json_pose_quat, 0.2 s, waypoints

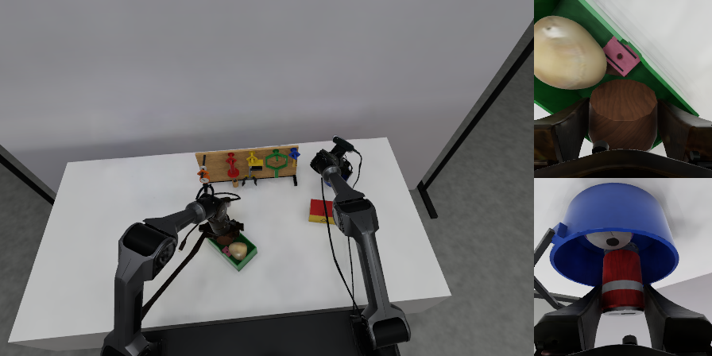R 606 -350 68, 45 -49 -75, 75 66 2, 40. L 353 99 52, 3 -3 -100, 7 100 -3, 62. Camera -89 -33 1042, 56 -3 -83, -8 -100 -2
{"right": {"position": [0.606, -0.350, 0.068], "rotation": [0.326, 0.390, 0.850, -0.140], "gripper": 0.040}, "left": {"position": [0.353, 0.099, 0.052], "rotation": [0.014, 0.033, 0.999, -0.013], "gripper": 0.062}}

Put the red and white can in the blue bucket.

{"right": {"gripper": 0.024}, "left": {"position": [0.352, 0.101, 0.048], "rotation": [0.013, 0.031, 0.999, -0.010], "gripper": 0.044}}
